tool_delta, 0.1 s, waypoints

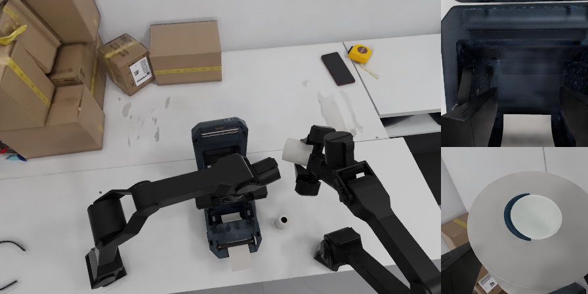R 223 685 355, -24 66 71, -17 70 -70, 64. L 18 749 248, -7 98 19, 98 3 18, 49. Camera 851, 0 88 48, 100 1 0

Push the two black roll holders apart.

R498503498498499500485 L500499492499500499501
